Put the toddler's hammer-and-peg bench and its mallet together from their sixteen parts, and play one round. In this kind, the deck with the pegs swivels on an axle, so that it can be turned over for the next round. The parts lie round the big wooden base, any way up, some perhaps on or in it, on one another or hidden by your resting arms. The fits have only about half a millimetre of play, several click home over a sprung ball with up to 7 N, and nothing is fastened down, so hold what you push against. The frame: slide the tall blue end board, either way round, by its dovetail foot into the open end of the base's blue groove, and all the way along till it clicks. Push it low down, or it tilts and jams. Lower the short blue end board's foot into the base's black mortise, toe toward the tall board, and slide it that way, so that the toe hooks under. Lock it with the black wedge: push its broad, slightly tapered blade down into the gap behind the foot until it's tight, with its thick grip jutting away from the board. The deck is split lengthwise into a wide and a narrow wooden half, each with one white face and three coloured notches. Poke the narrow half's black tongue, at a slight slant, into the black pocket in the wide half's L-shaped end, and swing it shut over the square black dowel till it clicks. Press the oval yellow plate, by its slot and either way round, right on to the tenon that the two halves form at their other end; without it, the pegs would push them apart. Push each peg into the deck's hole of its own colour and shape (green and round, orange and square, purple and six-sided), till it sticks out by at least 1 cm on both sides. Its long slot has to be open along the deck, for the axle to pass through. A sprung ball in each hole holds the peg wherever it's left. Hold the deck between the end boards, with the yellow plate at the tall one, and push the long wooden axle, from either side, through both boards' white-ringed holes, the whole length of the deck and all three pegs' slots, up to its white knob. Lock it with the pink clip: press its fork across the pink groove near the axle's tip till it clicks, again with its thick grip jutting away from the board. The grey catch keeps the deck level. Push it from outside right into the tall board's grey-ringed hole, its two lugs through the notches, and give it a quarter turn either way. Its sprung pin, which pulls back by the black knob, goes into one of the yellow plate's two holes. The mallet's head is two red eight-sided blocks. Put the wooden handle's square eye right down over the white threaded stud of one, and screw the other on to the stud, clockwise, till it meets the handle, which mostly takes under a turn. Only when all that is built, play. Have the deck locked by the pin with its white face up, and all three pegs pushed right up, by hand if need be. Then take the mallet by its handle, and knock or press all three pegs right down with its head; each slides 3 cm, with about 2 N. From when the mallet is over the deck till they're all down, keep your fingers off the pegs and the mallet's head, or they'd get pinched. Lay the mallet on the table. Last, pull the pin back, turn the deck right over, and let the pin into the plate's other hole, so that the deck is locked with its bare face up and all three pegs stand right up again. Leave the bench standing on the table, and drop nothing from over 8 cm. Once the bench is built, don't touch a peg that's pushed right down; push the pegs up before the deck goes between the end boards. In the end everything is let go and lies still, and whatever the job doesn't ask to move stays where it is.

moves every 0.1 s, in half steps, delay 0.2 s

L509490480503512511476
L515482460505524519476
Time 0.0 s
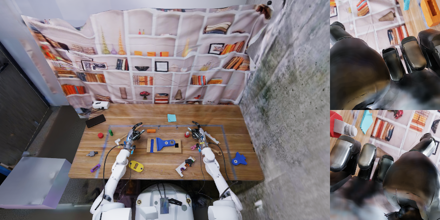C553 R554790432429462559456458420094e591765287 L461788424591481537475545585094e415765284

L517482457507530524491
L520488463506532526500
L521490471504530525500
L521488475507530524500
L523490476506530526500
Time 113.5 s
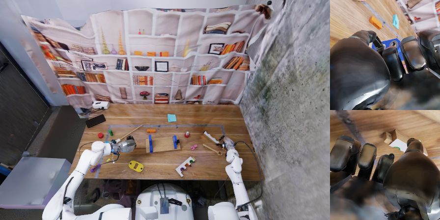C553 R614814407450571550428499430041e606760268 L440782392496555583600500505000e380728274

R511502501
R504500500
hold
R501496503
R501496503
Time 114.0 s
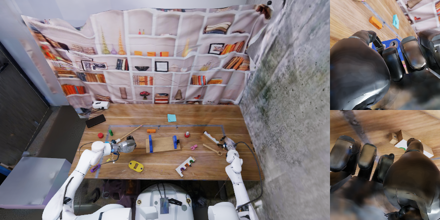C553 R617815407452571552426500432041e606760268 L440782392496555583600500505000e380728274

R501496503
R501496503
R501496503
R501496503
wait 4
R491512511
R485522519
R478528520
R480524516
R483520514
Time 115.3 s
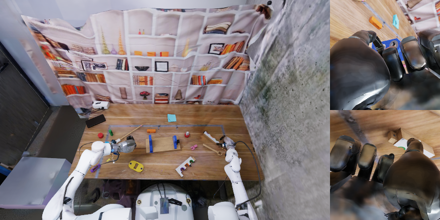C553 R615817410453571552426501433041e605760270 L440782392496555583600500505000e380728274

R487518511
R489514508
R490514506
R490514506
R490516506
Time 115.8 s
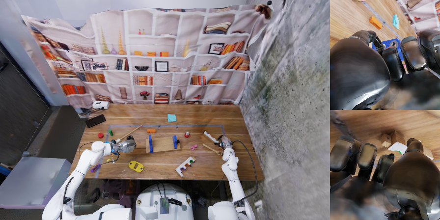C553 R613820413453571552426501432041e603761273 L440782392496555583600500505000e380728274

R490514506
R492508502499500502460
R496506500499500502460
R497504498498500499480
R497504498498500499480
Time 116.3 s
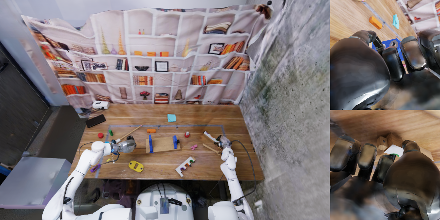C553 R612821414452571552426500432023e602762275 L440782392496555583600500505000e380728274

R497504498500500500480
R497506498
R497506498
R499504497
R499504497
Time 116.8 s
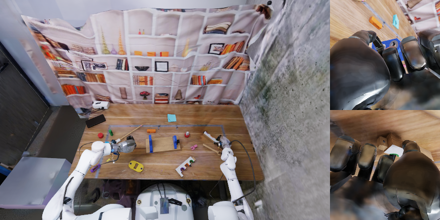C553 R612821414453571552426501432023e602762274 L440782392496555583600500505000e380728274

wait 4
R499480497
R499456497
R483434481500484500490
R466426463503468499490
R462440449501462498490
R466456447501464498490
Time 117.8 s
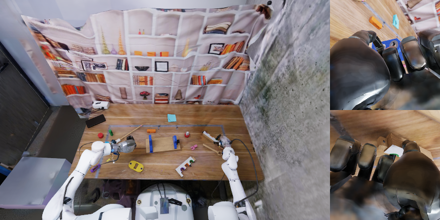C553 R607812410446571546434499425023e606759271 L440782392496555583600500505000e380728274

R481472464501478498490
R479476463501476498490
R465474455501468498490
R479478468501476498490
R478484465501476498490
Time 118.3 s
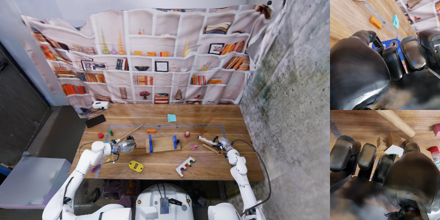C553 R597805398436570530456499410023e613753262 L440782392496555583600500505000e380728274

R465484455501468498490
R476488468501478498490
R481492469499478497490
R467492456500468500490
R459496447500462500490
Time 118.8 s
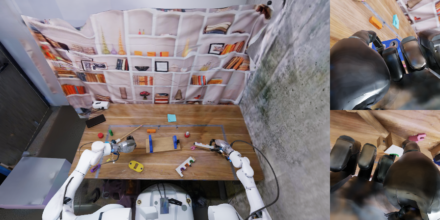C553 R590803390431571516476499403023e618748259 L440782392496555583600500505000e380728274

R461502446500462500490
R459508447500462500490
R457512446499462497490
R474506469501476498490
R473508471500476500490
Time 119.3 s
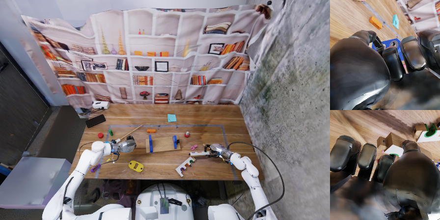C553 R579804375430571492510498400023e620744260 L440782392496555583600500505000e380728274

R464516462500470500490
R472512473500476500490
R473520474500478500490
R471524470502474501490
R469524469500476500490
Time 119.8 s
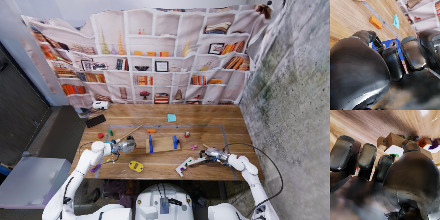C553 R572808367433570477530498405023e621743265 L440782392496555583600500505000e380728274

R481524485500484500490
R489524491502490501490
R490524494502492501490
R490518497
R492508502
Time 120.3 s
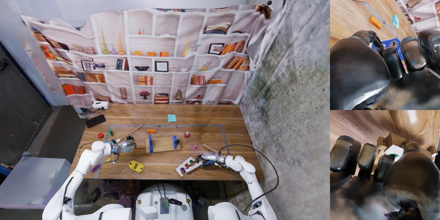C553 R567816361437570468543497410023e619745270 L440782392496555583600500505000e380728274

R495506504
R498508503
R500510504
R498510503
R497510505
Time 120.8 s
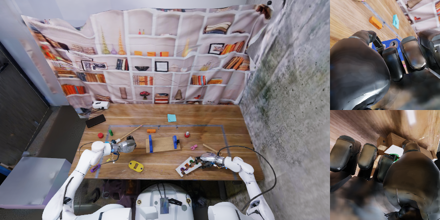C553 R566819361437570467544498410023e618747271 L440782392496555583600500505000e380728274

R498506503e500498512
R500500504
R503496504
R502494505
R500494504
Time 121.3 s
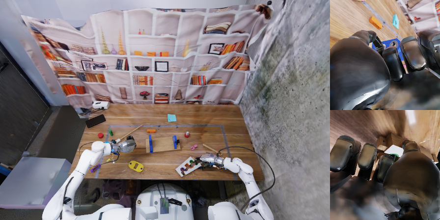C553 R566821361437570467544498410023e618747272 L440782392496555583600500505000e380728274

R500496504
R500496504
R501496503
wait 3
R494502499500498500490
R489504496
R489506496
R492504498
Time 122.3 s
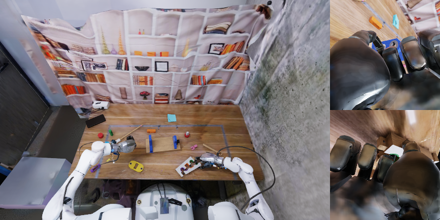C553 R566821361437571467545498410023e618747272 L440782392496555583600500505000e380728274

R497504498
R497502498
hold
hold
hold
hold
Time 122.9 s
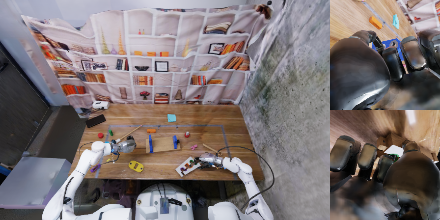C553 R564821361437570467545498410023e618747272 L440782392496555583600500505000e380728274

R497502498
R493502496
R492502493
R494500494
R494500494
R492500493
R492502493
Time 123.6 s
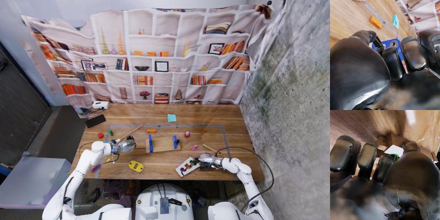C553 R563821360437570467545498410023e617748271 L440782392496555583600500505000e380728274

R492502493
R493502496
R497500496
hold
hold
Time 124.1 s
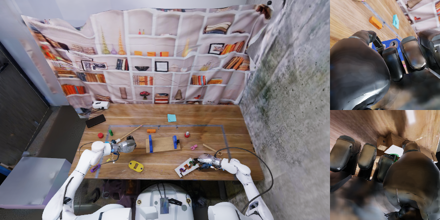C553 R561821359437570467545498410023e617748270 L440782392496555583600500505000e380728274

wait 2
R507502499502502501490
R512502500502506501490
R511502501
R512502500501506498490
R513502501503506499490
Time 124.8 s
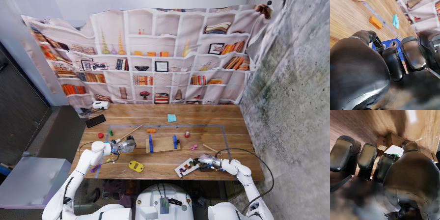C553 R563821359436570469543499410023e618748268 L440782392496555583600500505000e380728274

R512502500
R507502499
hold
hold
hold
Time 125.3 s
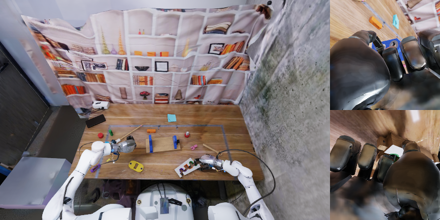C553 R564821359435571472540501408023e618747266 L440782392496555583600500505000e380728274

R498502499498502499490
R493502496497502498490
R494502494
R496500495
hold
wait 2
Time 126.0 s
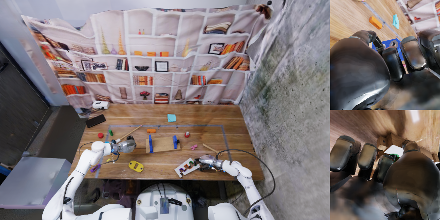C553 R564821359435571472539499408023e618747265 L440782392496555583600500505000e380728274

R496500495
R492500493
R493500496
hold
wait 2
R496500500
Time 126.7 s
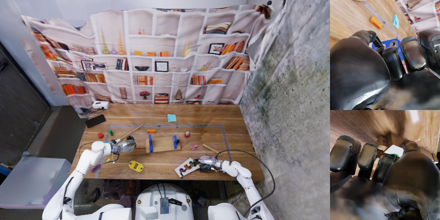C553 R563821358435571471539499408023e618747264 L440782392496555583600500505000e380728274

R495500497
R493500496
R493500496
R491500495
R491498495
R491498495
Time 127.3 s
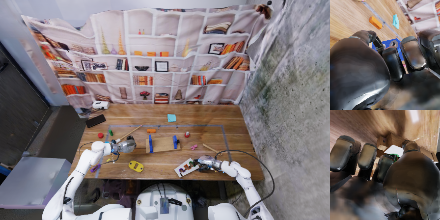C553 R561821357435571471539499408023e618748264 L440782392496555583600500505000e380728274

R493498496
R495498497
hold
hold
hold
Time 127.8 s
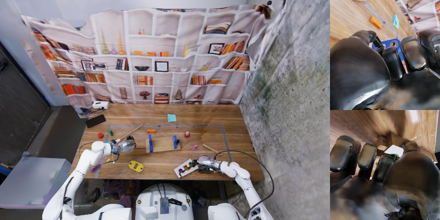C553 R560821356436571471540499408023e618748263 L440782392496555583600500505000e380728274

hold
R497498505
R495500509
R494500510501498503490
R496500511501496503490
R496500511500492500490
R495500513500492500490
R497500510
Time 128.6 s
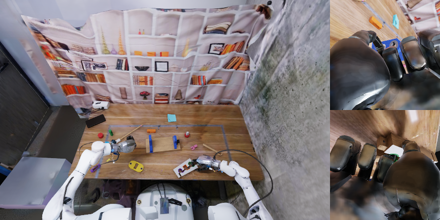C553 R559821358436570469542499409023e617748266 L440782392496555583600500505000e380728274

R502500505
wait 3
R500500500
R497500501
R498500499499500502514
R498500499499500502511
R500500500500498500510
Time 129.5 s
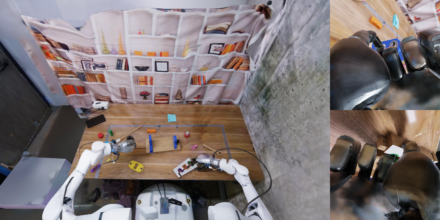C553 R558821359436570468544499410023e617749269 L440782392496555583600500505000e380728274

hold
hold
hold
hold
hold
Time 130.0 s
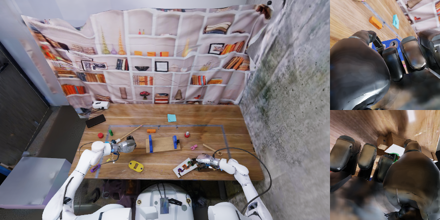C553 R558821359436570467545499411028e617748269 L440782392496555583600500505000e380728274

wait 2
R500482500
R500466500
R499456502
R500458500
R492464498508498486540
R484470496516496475540
R473468492520494472540
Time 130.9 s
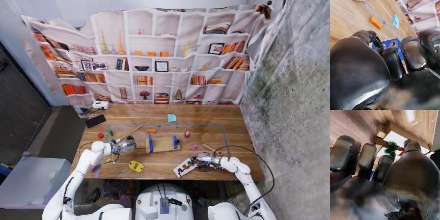C553 R558813359439573468545499411048e620745266 L440782392496555583600500505000e380728274

R471470491519494470528
R470472492519494470516
R468474491521494471505
R468480491520494472500
R466484490518494471500
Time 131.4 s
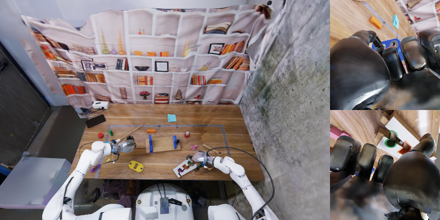C553 R553808359464591481549501413092e621742259 L440782392496555583600500505000e380728274

R466490490518494471500
R461494487517492473500
R461502487517492473500
R460506489517492473500
R461510487516492475500
